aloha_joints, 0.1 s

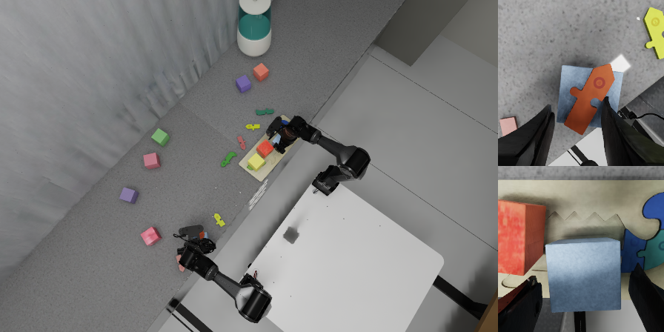R joints -1 78 -56 1 65 3, 253 -295 51, 18 0 -98, -1 -100 0, 79. L joints 5 79 -61 -10 67 49, 267 276 73, 22 -14 -97, -69 -72 -5, 43. Camera 80 183 1365, 17 -22 -96, -79 -61 0
[0.093, 1.375, -1.065, -0.177, 1.165, 0.858, 0.44, -0.011, 1.366, -0.984, 0.024, 1.134, 0.049, 0.80]

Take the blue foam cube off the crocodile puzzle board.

[0.091, 1.380, -1.060, -0.176, 1.169, 0.856, 0.44, -0.003, 1.379, -0.970, 0.016, 1.122, 0.051, 0.80]
